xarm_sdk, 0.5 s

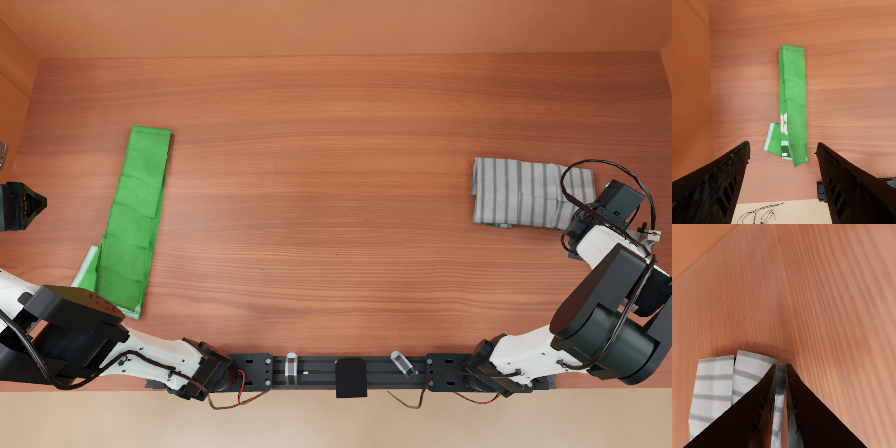R 268 -516 39, 22 -56 -80, -90 19 -38, 11. L 257 513 288, 45 -4 -89, -7 -100 1, 63. Camera 12 12 890, 32 1 -95, 0 -100 -1
right.set_servo_cartesian([268.1, -515.8, 38.9, -154.4, -27.5, -114.4])
right.set_gripper_position(102)
left.set_servo_cartesian([256.9, 512.7, 288.1, 179.3, -26.9, -3.8])
left.set_gripper_position(584)

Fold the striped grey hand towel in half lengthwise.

right.set_servo_cartesian([259.4, -514.3, 22.3, -157.3, -26.8, -114.0])
right.set_gripper_position(0)
left.set_servo_cartesian([256.9, 512.8, 288.0, 179.4, -26.8, -3.8])
left.set_gripper_position(579)
